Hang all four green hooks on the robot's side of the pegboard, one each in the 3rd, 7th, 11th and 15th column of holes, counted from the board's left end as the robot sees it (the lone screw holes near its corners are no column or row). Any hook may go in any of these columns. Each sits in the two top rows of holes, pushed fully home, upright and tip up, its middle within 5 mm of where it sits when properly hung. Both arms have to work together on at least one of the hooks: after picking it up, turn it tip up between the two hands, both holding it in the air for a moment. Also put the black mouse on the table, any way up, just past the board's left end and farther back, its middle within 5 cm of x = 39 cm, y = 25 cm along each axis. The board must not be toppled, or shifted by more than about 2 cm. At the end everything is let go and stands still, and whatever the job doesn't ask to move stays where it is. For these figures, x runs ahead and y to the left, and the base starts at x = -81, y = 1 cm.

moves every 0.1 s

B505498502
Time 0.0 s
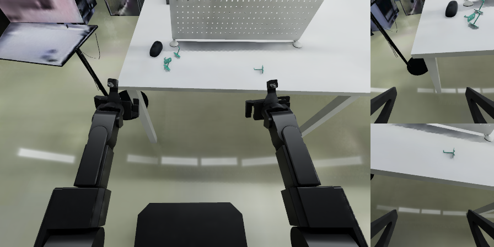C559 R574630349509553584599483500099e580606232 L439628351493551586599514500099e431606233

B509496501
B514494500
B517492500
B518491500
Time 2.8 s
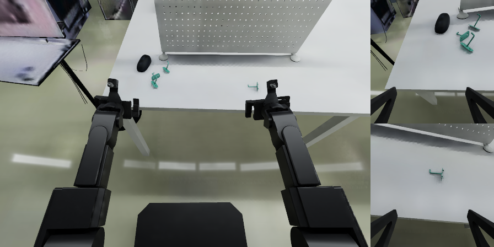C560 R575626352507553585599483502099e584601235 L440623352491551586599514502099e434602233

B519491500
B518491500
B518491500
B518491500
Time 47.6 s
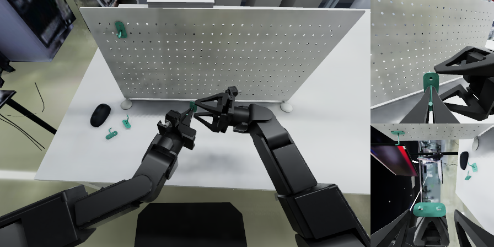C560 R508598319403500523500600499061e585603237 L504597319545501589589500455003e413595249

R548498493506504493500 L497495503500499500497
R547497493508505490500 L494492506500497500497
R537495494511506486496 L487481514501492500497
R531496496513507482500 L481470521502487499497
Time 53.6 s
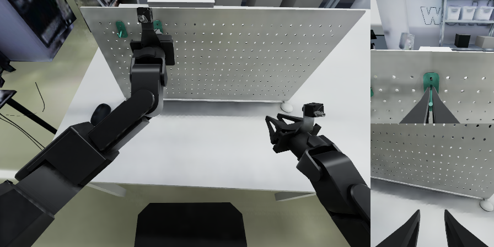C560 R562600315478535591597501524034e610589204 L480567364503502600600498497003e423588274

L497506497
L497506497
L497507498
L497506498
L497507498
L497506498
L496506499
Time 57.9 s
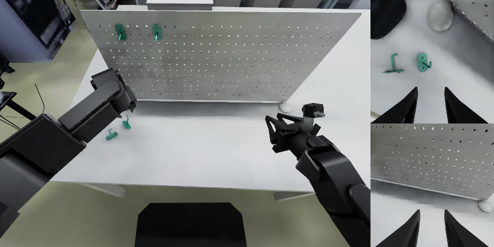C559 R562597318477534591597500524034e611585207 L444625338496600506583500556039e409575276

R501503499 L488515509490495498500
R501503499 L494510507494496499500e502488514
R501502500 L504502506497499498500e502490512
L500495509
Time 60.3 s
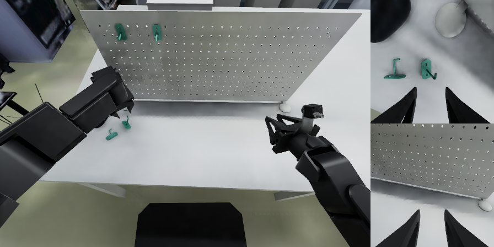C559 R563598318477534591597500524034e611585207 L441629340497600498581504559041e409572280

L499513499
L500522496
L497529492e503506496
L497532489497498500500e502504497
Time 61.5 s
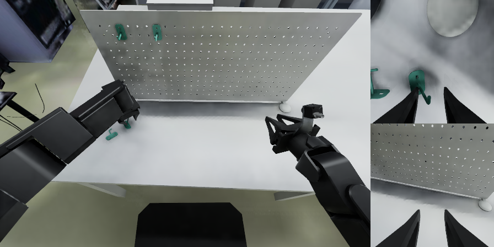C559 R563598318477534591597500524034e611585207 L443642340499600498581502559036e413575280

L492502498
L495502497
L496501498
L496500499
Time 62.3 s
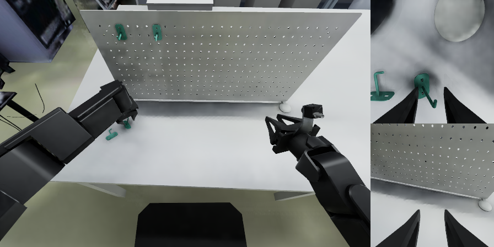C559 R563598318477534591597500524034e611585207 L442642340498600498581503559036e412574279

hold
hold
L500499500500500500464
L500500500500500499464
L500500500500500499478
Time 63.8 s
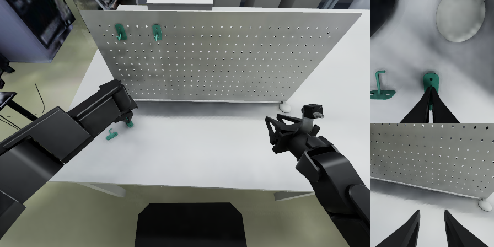C559 R563598318477534591597500524034e611585207 L441641339498600497580504560003e411574279

L502475502
L510462507507503502497
L517454510512505503497
L529446512518508504498e493480513
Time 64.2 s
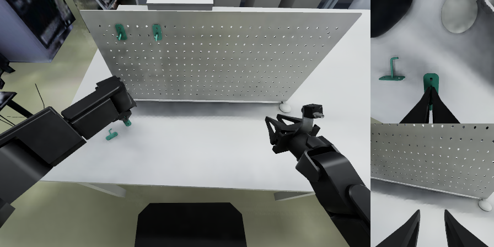C559 R563598318477534591597500524034e611585207 L442632337492600503579504561003e409571280

L535446510522509506498e498483515
L542446506523511507498
L545448504524511506498
L548465503524511506498
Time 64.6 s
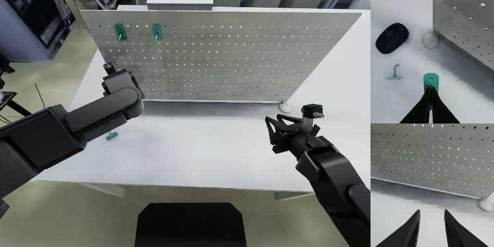C559 R563598318477534591597500524034e611585207 L451612341478590538584498553003e410569283

L542490495510507499498
L525500491501504498498
Re498492498 L507479503
Re495490496 L518473508512504502498e513496500
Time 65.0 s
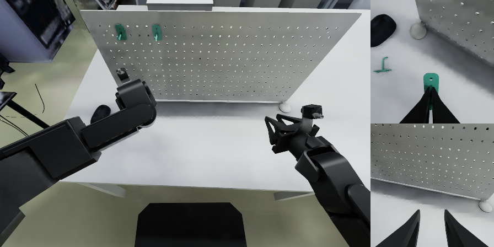C559 R563599318477534591597500525034e611585207 L459613338478587544587497550003e415575281

Re495488497 L518472508512504502498e513494499
R499493498e496486497 L522479499503503497498e512491500
R500494498e498484497 L513480500501502498498e507486501
R500496498e499487498 L508473504e502482507
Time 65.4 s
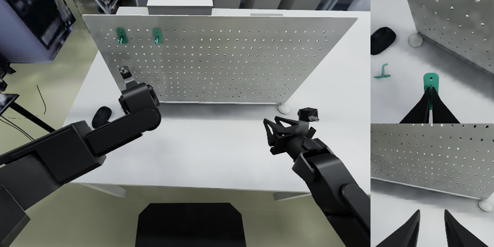C560 R565608314478534591597500523034e610592202 L463618334478584549588496547003e419584276

R499496498e496489498 L522472503510504502498e515494502
R497495497 L521473505511504502498
R498497498 L523485497502503497498
R498498498e498490498 L512483500
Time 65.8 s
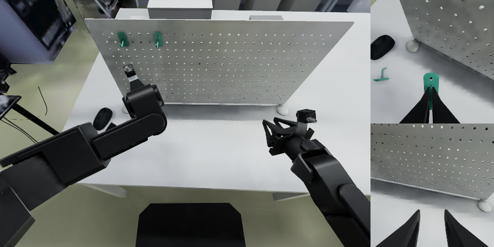C560 R565605316478534591597500524034e611588203 L467611336476579556589495545003e423582276

R499500498e499491498 L522467502511504503498
R498498497 L537451503520507506498
R497496498 L552465488516505496498e551533471
R497498498 L544452503524508506498e538513491
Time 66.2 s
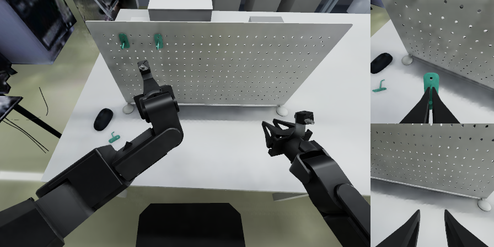C560 R566607316478535591597500523034e611588203 L477599336472560575593497537003e435594266

R497498498 L540449509524506504498
R497498498 L543452512522507505498
R497498498 L543454516523509507498e529496510
R498498498 L541452521524508508498e528492515
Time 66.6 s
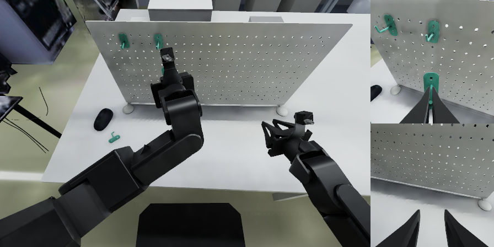C560 R565607315478535591597500523034e611588203 L491582341475529592596497527003e444596268

R498498499 L540456520521507506498
R499498499 L535461525519506506498
L533467527516505505498
L527479527511503504497e520485519
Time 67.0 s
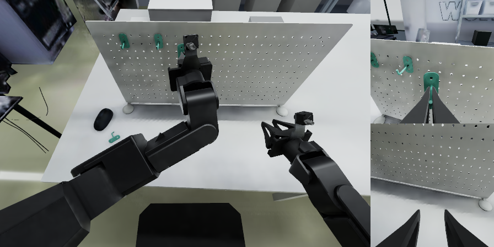C560 R565607315478535591597500524034e611588203 L501572350480505598598500520003e450592276

L523489527507502502497e520488513
L515495522503501500498
L509493521
L506488515
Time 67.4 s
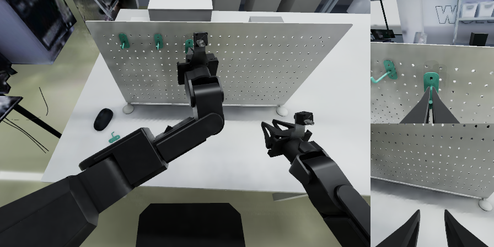C560 R565607315478535591597500524034e611588203 L505574357482503598598502518003e454590278

L507487509
L508486505503500499498
L506487504503500498498
L506486504502501498498
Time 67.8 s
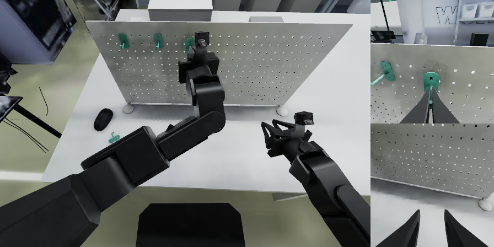C560 R565607315478535591597500524034e611588203 L506574358481502598598502519003e455590279

L506486504
L505485503503501498498
L505487502503500499498
L503494501
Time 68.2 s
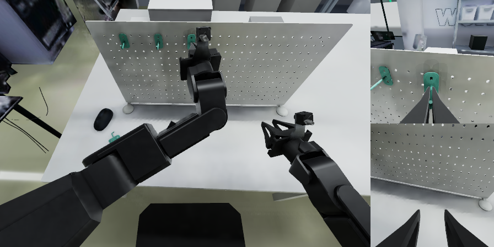C560 R565607315478535591597500524034e611588203 L507571358482501598598501518003e456589280

L502497500
L501498501
hold
hold
L501500502502501500498
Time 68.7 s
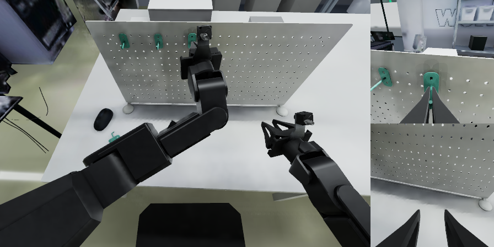C560 R565607315478535591597500524034e611588203 L507571359482499598598500518003e456589280

L501503504503501501498
L500505505
L499506506
L500503506
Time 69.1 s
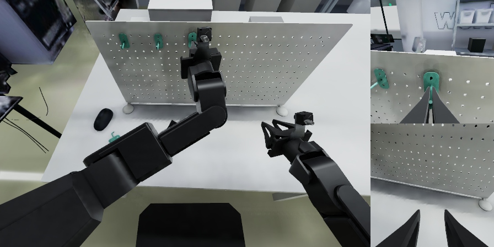C560 R565607315478535591597500524034e611588203 L508572360483497598598501518003e457589280

L501502506
L500501505
L499501504
L500504504
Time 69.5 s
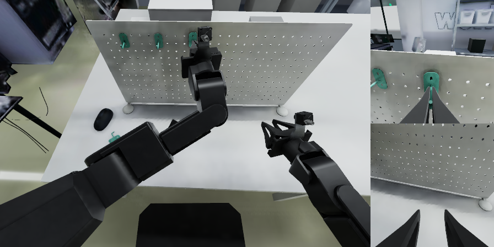C560 R565607315478535591597500524034e611588203 L508572361482497598598500518003e457589280

L500507503498500500498
L501509503496500500498
L501511502496499501498
L502511502496499501498
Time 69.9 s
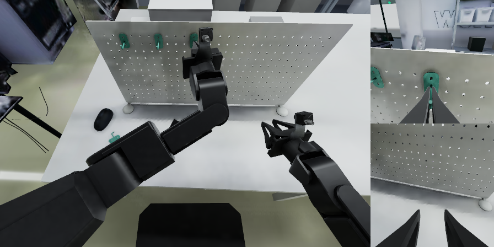C560 R565607315478535591597500524034e611588203 L509573362482499598598500518003e458589281

L503510501497499501498
L504509501497501501498
L504510501497502501498e497497503
L501510502497506501498e487498502
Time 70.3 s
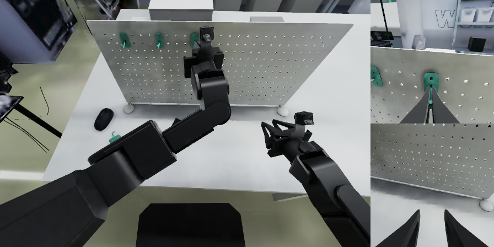C560 R565607315478535591597500524034e611588203 L509573363483499599599499517003e458588281

L498510502497510502498
L496507499499512502497
L494508497499511501497
L493508496498508501497
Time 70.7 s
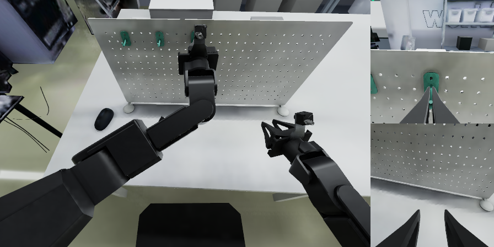C560 R565607315478535591597500524034e611588203 L509573364498499600600500502003e450588281

L492508496498506501497
L493507497498503500497
L493507496
L494507496
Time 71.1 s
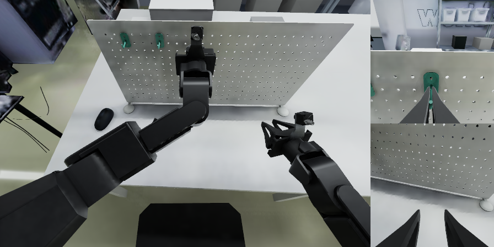C560 R565607315478535591597500524034e611588203 L509573363502500600600499498003e447588280

L494506496
L494506497
L494507498
L494507498
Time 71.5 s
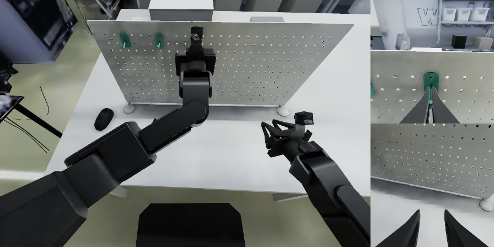C560 R565607315478535591597500524034e611588203 L509573362502500600600499498003e447588280

L494507498
L494507498
L494507499
L493507499
L494507499
L496502500
L498496501
L498497501
L498498502
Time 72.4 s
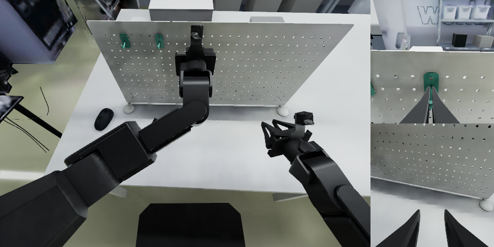C560 R565607315478535591597500524034e611588203 L509573362502502600600499498003e447588280

L498501502
L497504502
L497508501
L497511500
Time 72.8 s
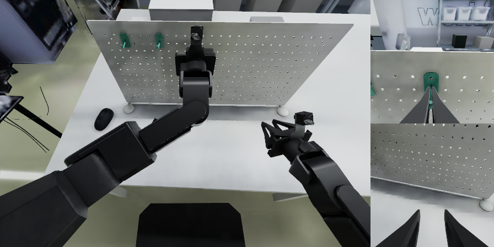C560 R565607315478535591597500524034e611588203 L509573363502501600600499498003e447588280

L498511498
L498509497
L498508498
L497508498
L497508498
L497508498
L497508498
L497507499
L497507499
L497507499
L497508498
L497508497
L497509496
L497509496
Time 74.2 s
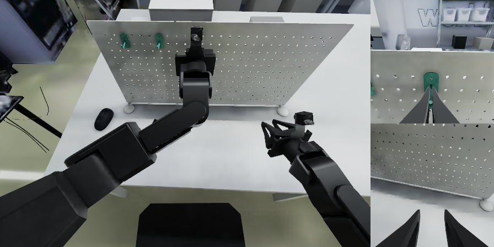C560 R565607315478535591597500524034e611588203 L509573362502500600600499498003e447588280

L497509497
L497509497
L497508497
L497509497
L497508497
L498507498
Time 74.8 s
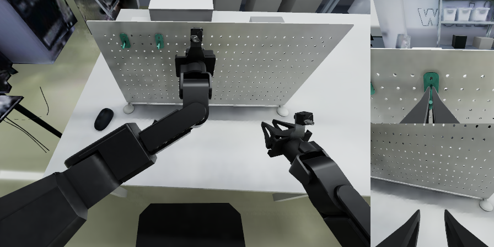C560 R565607315478535591597500524034e611588203 L509574362502500600600499498003e447588280

L498506498
L498506498
L498506498
L498506498
L498505498499500501518
L499503499499500501518
L499501499499500501514
L499495501
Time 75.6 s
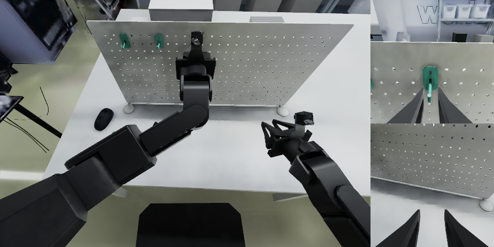C560 R565607315478535591597500524034e611588203 L509576361502503600600500498019e447589279

L499493497
L499493493
L496496482500500500500
L492499472499499499500
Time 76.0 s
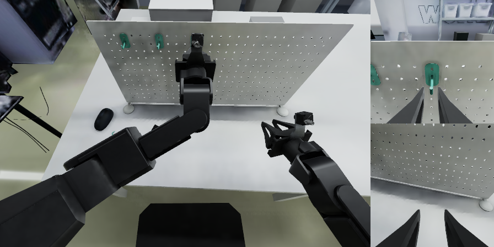C560 R565607315478535591597500524034e611588203 L508576357500503600600501500019e446590277

L484509467494498497506
L476516467490496496506
L462523472487493494510
L454530478483492493507e476510471
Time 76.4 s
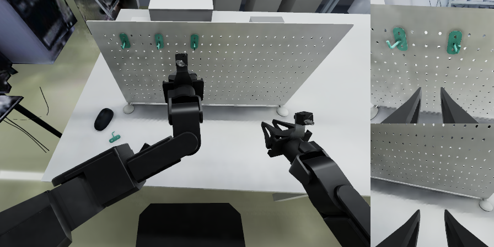C560 R565607315478535591597500524034e611588203 L498587345494522597600496507028e439594269

L448534481481490492511e475509469
L443533484481487492508
L445532485481488492512
L444531486481488493508
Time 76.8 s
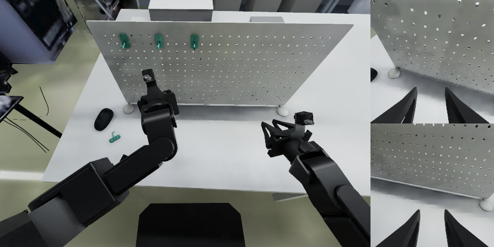C560 R565607315478535591597500524034e611588203 L477604337483552584596491525042e430596258

L443531484481488493512e475501472
L444532485482488493508e478501471
L444535483481487492512
L442534485481488494508
